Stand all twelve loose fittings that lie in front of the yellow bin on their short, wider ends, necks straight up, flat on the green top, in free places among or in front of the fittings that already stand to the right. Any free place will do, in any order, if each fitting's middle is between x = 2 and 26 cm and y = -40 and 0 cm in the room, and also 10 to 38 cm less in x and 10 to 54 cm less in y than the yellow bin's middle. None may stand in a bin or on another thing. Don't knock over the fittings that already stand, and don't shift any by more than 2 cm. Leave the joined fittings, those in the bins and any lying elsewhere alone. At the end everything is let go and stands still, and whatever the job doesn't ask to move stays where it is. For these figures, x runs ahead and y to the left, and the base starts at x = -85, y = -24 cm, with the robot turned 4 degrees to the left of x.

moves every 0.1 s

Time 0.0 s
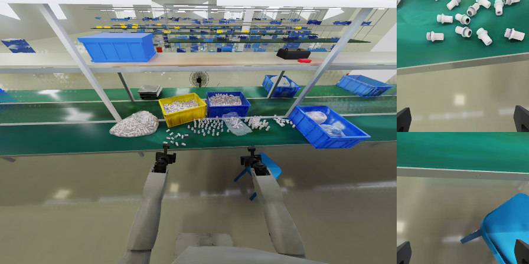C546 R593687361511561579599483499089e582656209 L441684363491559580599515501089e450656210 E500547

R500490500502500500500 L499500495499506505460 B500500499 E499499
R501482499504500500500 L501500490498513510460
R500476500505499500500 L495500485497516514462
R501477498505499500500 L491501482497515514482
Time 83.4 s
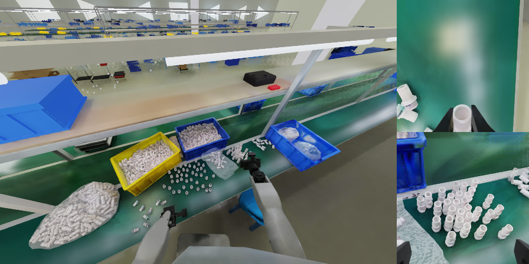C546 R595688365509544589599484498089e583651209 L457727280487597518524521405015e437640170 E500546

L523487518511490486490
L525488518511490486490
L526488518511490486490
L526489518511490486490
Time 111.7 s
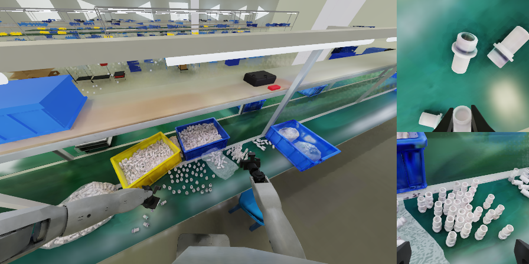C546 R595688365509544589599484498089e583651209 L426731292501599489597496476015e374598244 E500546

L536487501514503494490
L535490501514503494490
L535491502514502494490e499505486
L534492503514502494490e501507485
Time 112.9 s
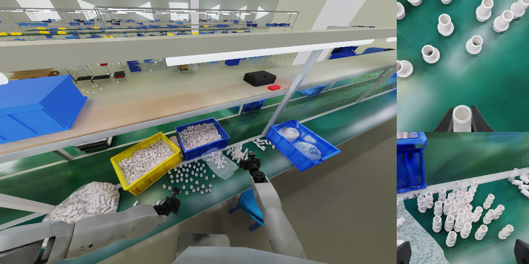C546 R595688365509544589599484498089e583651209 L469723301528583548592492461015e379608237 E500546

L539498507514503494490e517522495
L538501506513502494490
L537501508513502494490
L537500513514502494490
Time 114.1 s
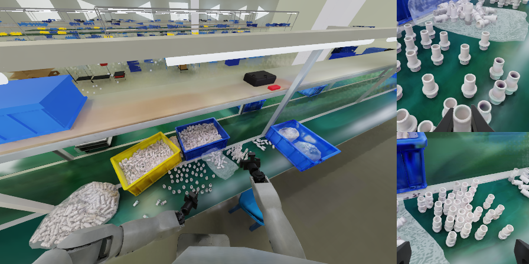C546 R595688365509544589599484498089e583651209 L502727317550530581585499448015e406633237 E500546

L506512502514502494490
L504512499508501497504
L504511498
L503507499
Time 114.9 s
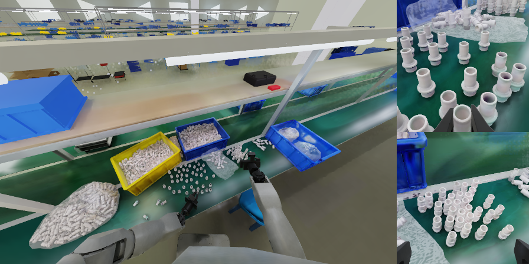C546 R595688365509544589599484498089e583651209 L502734317552520583585501447015e415639234 E500546

L502502497
L501499500500500500490
hold
L500499501500500500504
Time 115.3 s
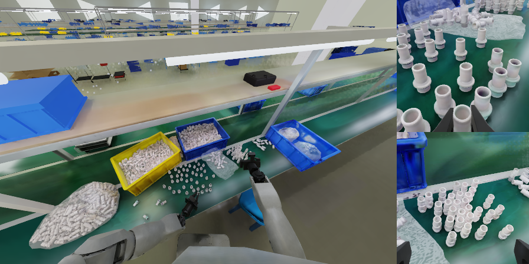C546 R595688365509544589599484498089e583651209 L503735316552520583584500446015e416639234 E500546

L500499501500500500517
L500499500500500500516
L501499500500500500512
hold
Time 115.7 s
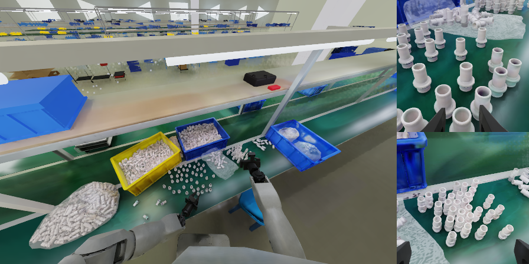C546 R595688365509544589599484498089e583651209 L503735316552520583584500446029e415639233 E500546

L497492496e494498490
L493486493e486494486
L486482484498501502500
L475485478495502506500
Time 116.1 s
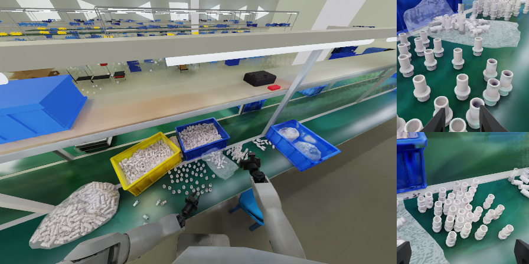C546 R595688365509544589599484498089e583651209 L502729314553522582584500445030e410637230 E500546

L466485478493503509500
L463485482492504511500
L462487483492504512508
L463488484492504512508
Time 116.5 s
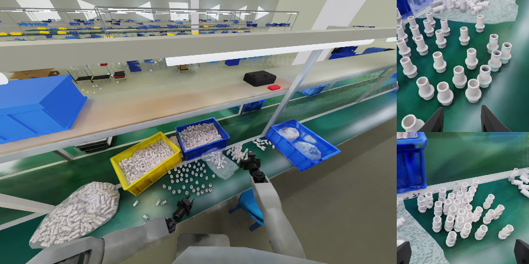C546 R595688365509544589599484498089e583651209 L490725305553539575580506440034e394626228 E500546

L463490484491504512505
L463492483491504512500
L463493484492504512500
L463493484491504512500
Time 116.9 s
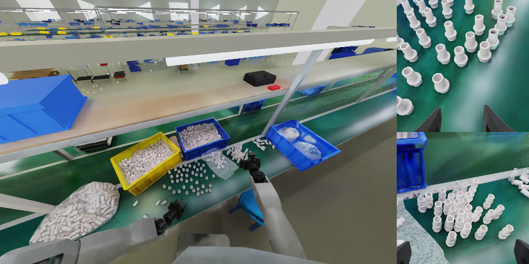C546 R595688365509544589599484498089e583651209 L477723298549557566575511435037e382615227 E500546

L463494484491504512500
L463494485492504512500
L462496485492504512500
L463497484491504512500
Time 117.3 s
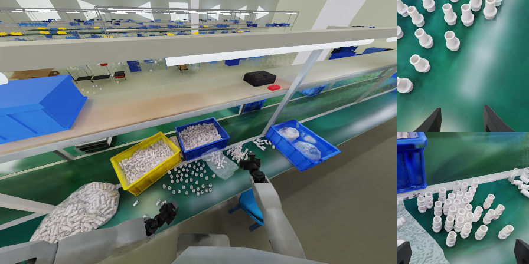C546 R595688365509544589599484498089e583651209 L464723291542572555569514429037e374604226 E500546

L463497484491504512500
L464497485491504512500
L463498485491504512500
L463498485492504512500
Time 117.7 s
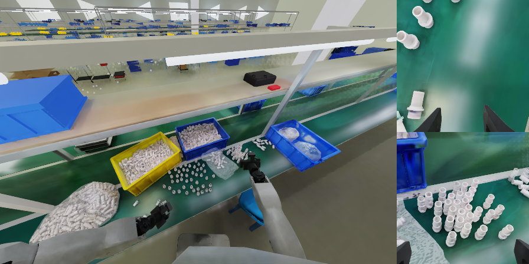C546 R595688365509544589599484498089e583651209 L450723284532585543562515423037e369596225 E500546

L464498485492504511500
L464499484491505512500
L464500486491505512500
L464500487492504512500
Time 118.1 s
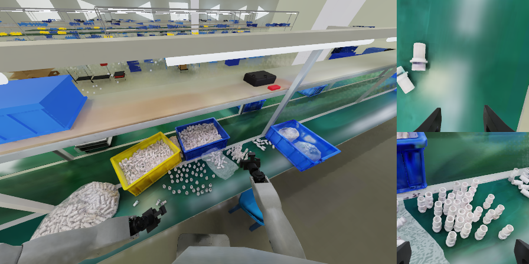C546 R595688365509544589599484498089e583651209 L436724277520594529554514417037e366590224 E500546

L464500486492504512500
L464501484492504512500
L465502485492504512500
L464503486491504512500
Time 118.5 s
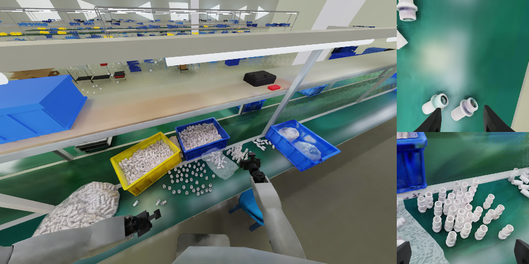C546 R595688365509544589599484498089e583651209 L424726270506599516546512412037e364587224 E500546

L464504487491504512500
L464504488492504512500
L468504489492504512500
L472504489492504512500
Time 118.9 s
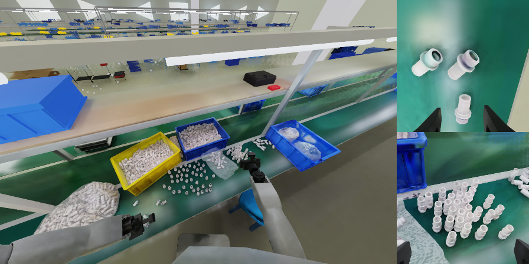C546 R595688365509544589599484498089e583651209 L410728264489599504539507408037e364586225 E500546

L479504493492505512500e504508501
L485504496492505511500e506512503
L491506493491504511500
L492507488490504511500
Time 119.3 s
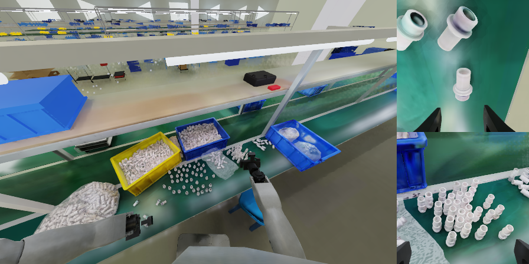C546 R595688365509544589599484498089e583651209 L403731260473596492533501406037e366590227 E500546

L496506499495503507500
L500506506
L500506506
L499506501e503506495
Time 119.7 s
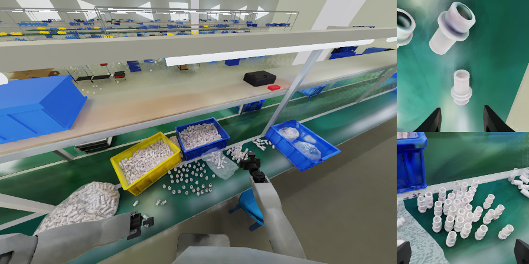C546 R595688365509544589599484498089e583651209 L402733262468594490531500405037e368594229 E500546

L500506500e503506494
L500508495
L500506490
L501502495
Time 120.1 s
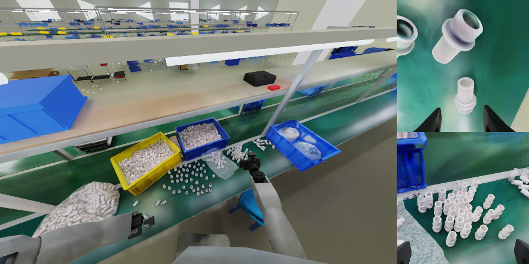C546 R595688365509544589599484498089e583651209 L402736262468594490531501405037e369596228 E500546

hold
hold
hold
L501503500
L502508500500501499500
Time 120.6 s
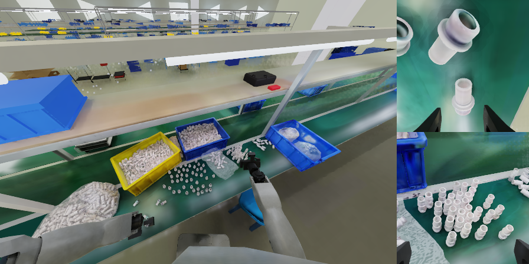C546 R595688365509544589599484498089e583651209 L402737261468594490531500405037e370596228 E500546

L503506500
L502505500
L500506500
L499507500
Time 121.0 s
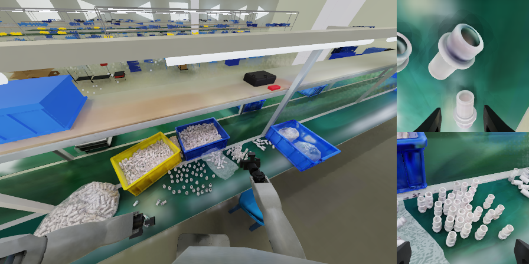C546 R595688365509544589599484498089e583651209 L403739262469595490531500405037e371599229 E500546

L501507500
L500507500
L500507499
L500504499
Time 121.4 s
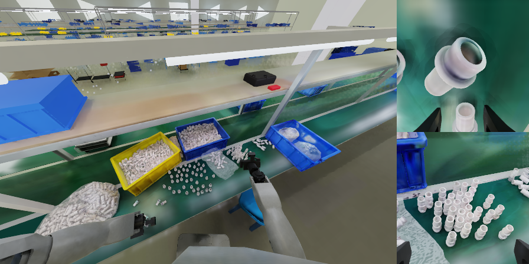C546 R595688365509544589599484498089e583651209 L403742262469595490531500405037e372601229 E500546

hold
hold
hold
hold
L500499500501500501464
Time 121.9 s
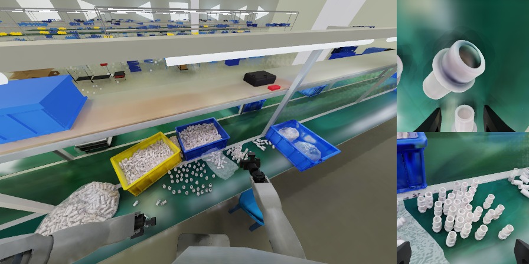C546 R595688365509544589599484498089e583651209 L403743262469595490530500405030e372601229 E500546

L500499500500500501464
L501499499500500500478
L501498500500500499486
L500490500500500500486
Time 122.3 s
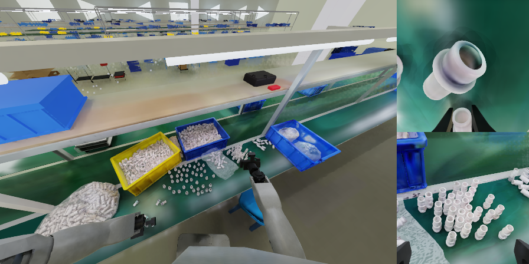C546 R595688365509544589599484498089e583651209 L403743262469595491530501405016e372600229 E500546

L500483500500500500486
L506476504504497496490
L508473509509494493490
L515475513511493491490
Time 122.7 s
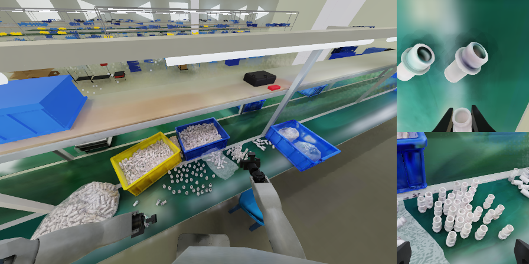C546 R595688365509544589599484498089e583651209 L408734266476597498535506407016e369596226 E500546

L521481507510494491490
L527486506509494491490
L531488508510494490490
L531490511510494490490
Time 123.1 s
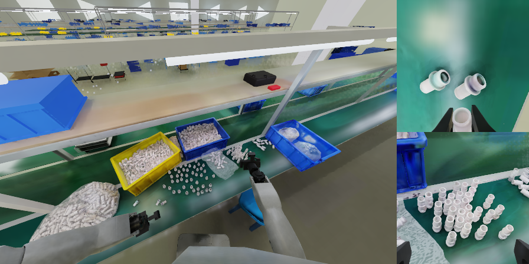C546 R595688365509544589599484498089e583651209 L419730270490599510545514412016e367593222 E500546

L531490513510494490490
L531492512510494491490
L532493512510494490490
L533494512510495490490
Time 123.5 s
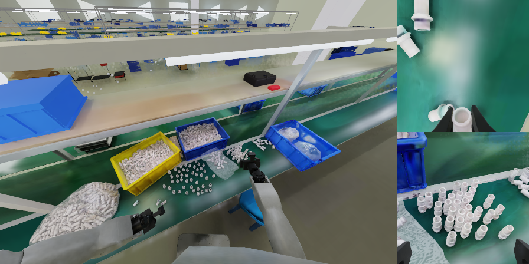C546 R595688365509544589599484498089e583651209 L430727276501597525555520419016e368595220 E500546

L534494513510494490490
L534494513510494490490
L535494513511494490490
L535495513510494490490
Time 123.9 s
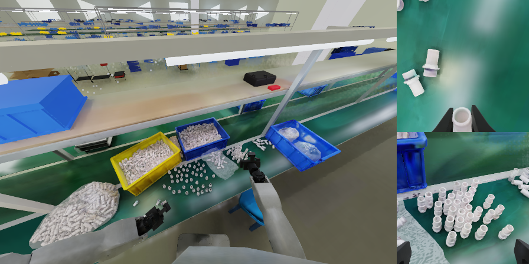C546 R595688365509544589599484498089e583651209 L442725283511591540564524427016e370600219 E500546

L536496513510494489490
L535496515510494490490
L533496515510494490490
L532497515510493490490
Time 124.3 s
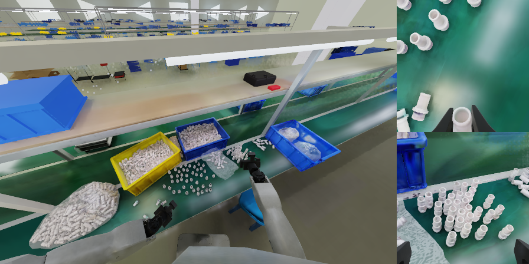C546 R595688365509544589599484498089e583651209 L456723289520582554573524436016e375607218 E500546

L532497516511493490490
L533498516511494490490
L533499516510494490490
L532499517510493490490
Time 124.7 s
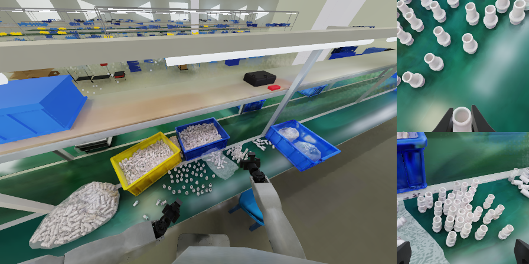C546 R595688365509544589599484498089e583651209 L468723296525569568582521447016e382616217 E500546

L532499519511493490490
L532500519511494491490
L532501518510494491490
L531502519510494490490
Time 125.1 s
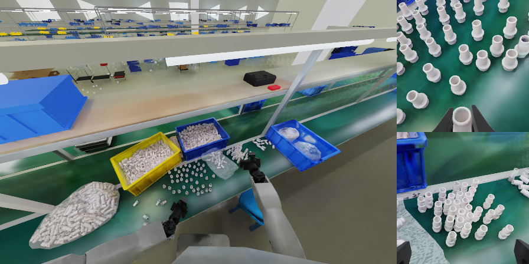C546 R595688365509544589599484498089e583651209 L480723304528554579589517458016e392626217 E500546

L529503520511493490490
L524506518511493490490
L521507515510494490490
L515509511510494491490
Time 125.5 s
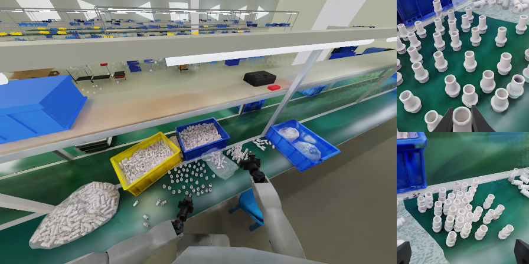C546 R595688365509544589599484498089e583651209 L489725311527537589594509468016e404635217 E500546

L510510509510493491490
L506511505510493490490
L505510502510493490490
L503510500506496495490
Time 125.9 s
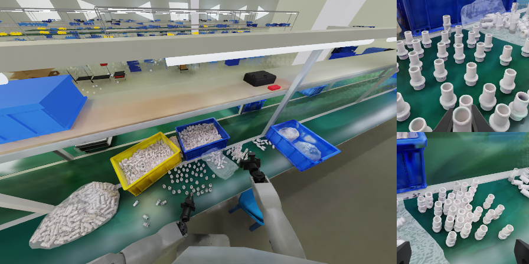C546 R595688365509544589599484498089e583651209 L491729313523521595597500477016e415641216 E500546

L502510499
L501507500
L499506501
L499506501
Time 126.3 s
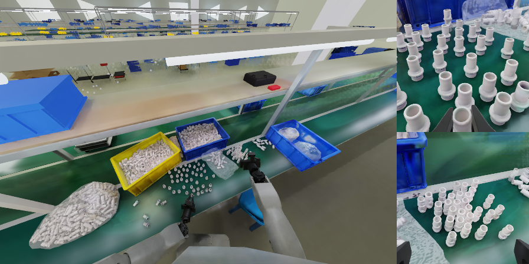C546 R595688365509544589599484498089e583651209 L490733313522521595597500478016e419643215 E500546

L500506501e509503494
L502502502e509502493
hold
L502501496
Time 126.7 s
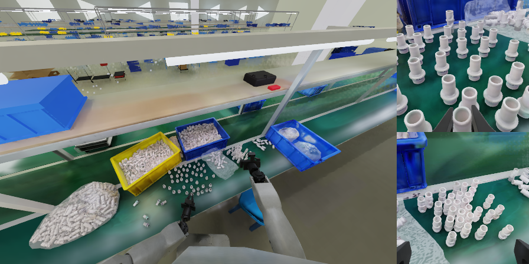C546 R595688365509544589599484498089e583651209 L490733315521519596598500478016e421644214 E500546

L501500496
hold
hold
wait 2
L500499500500500500516
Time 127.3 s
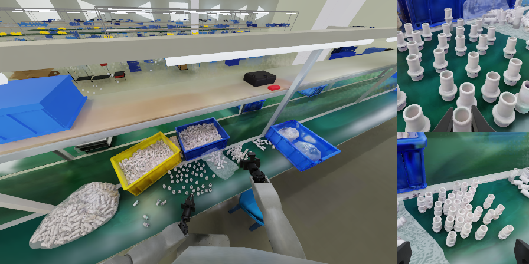C546 R595688365509544589599484498089e583651209 L490734314521520596598500478016e421644214 E500546

L499499500500500500516
L500499500500500500514
hold
L498493497
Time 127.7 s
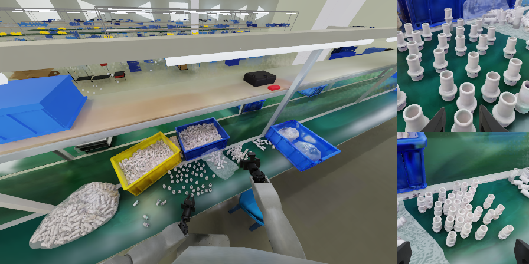C546 R595688365509544589599484498089e583651209 L491734314522520596598500478029e420644213 E500546

L496486493
L490481488497498498500e480489482
L481481484493496497500e474485478
L474484480488493494500
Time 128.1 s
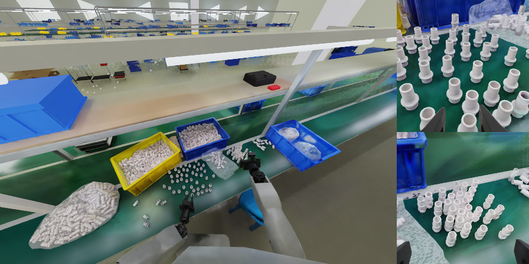C546 R595688365509544589599484498089e583651209 L487727310518525595598495483029e414640208 E500546

L472485479486493492500
L469488481485492492508
L467489484485492492508
L466491485486492492505
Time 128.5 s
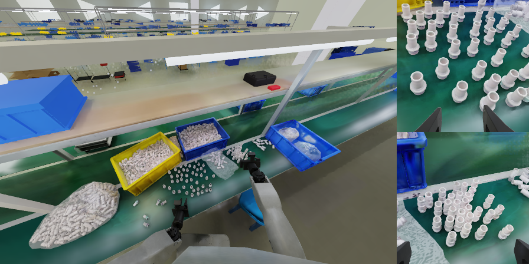C546 R595688365509544589599484498089e583651209 L476723303511543590598480497036e401632202 E500546

L467492485486492492500
L466495485485492492500
L467496485485492492500
L466496486485492492500
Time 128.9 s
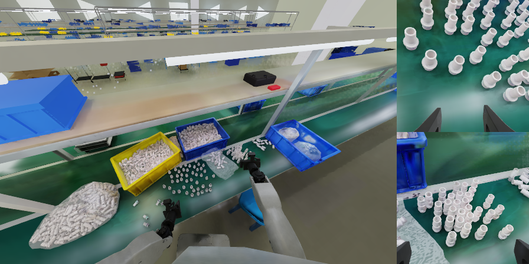C546 R595688365509544589599484498089e583651209 L463722298507560580594469515036e391624200 E500546

L466497486485492492500
L465499487486492492500
L465500487486492492500
L465500487485492492500
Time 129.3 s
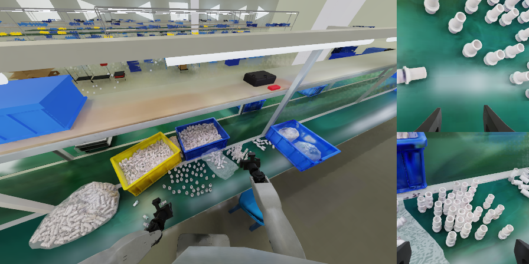C546 R595688365509544589599484498089e583651209 L450722293506575566587463534036e383615199 E500546

L466500487485493492500
L466501488485492492500
L465502488485492493500
L466503488486492493500
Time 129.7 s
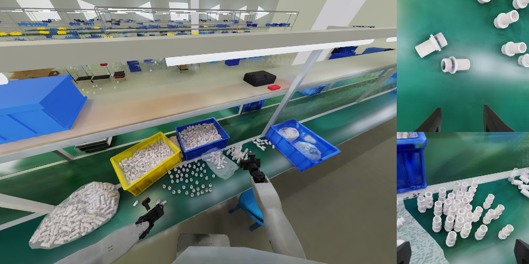C546 R595688365509544589599484498089e583651209 L437723288509586550577462552036e376606200 E500546

L465503488486492492500
L464505488485492492500
L463506488485492493500
L465506490486492493500
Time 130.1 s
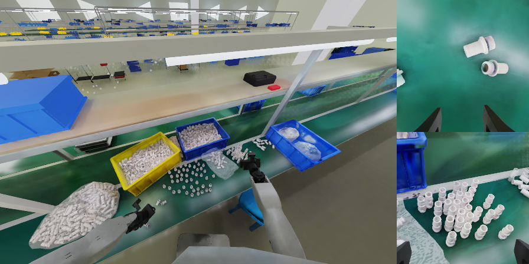C546 R595688365509544589599484498089e583651209 L425725284516593532565466568036e371600201 E500546

L467506490485491492500
L470506491485491492500
L473506493486491493500e505506493
L479506495486491492500e514518485
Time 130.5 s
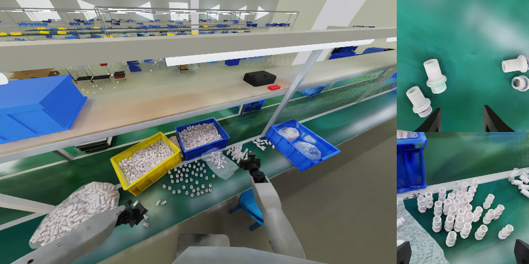C546 R595688365509544589599484498089e583651209 L413727283523596515553474581036e371600201 E500546

L487508494486490491500
L498513483483491490500
L501514482482490489500e564565463
L502513487487492491500e555554474
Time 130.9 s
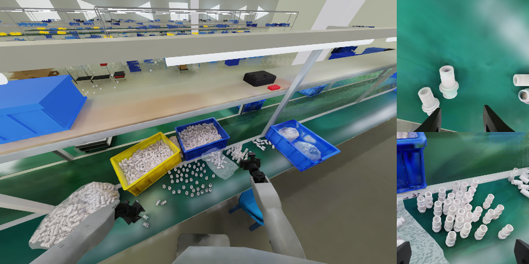C546 R595688365509544589599484498089e583651209 L410729280530595502544484588036e381612193 E500546

L501513491491494493500e546542482
L501514492494496496500e535531489
L504514494497497497500e525520494
L506511497
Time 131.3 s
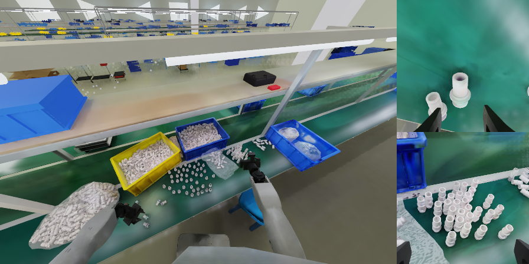C546 R595688365509544589599484498089e583651209 L409734278534594497539488591036e392622189 E500546

L503507500
L499502503
L499499504
L500498503e505503499
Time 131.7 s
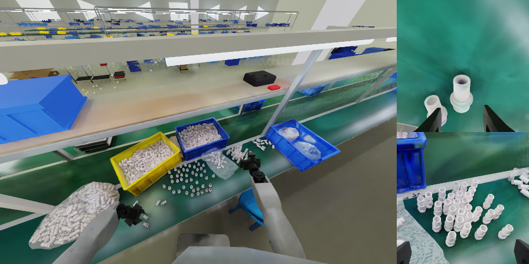C546 R595688365509544589599484498089e583651209 L410735278535594497539488591036e394624189 E500546

L500499502e505502499
hold
L502500499
hold
